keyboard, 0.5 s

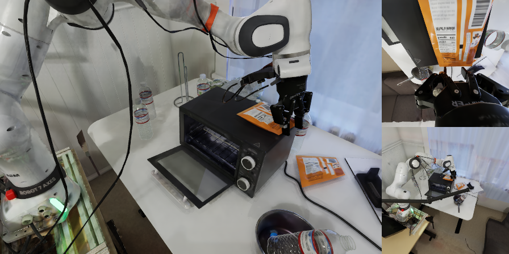R 267 406 480, 14 96 -25, 86 1 51, 50. Camera 632, -4 62 78, 100 6 0

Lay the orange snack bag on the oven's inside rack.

> a12 f1 w59 q26
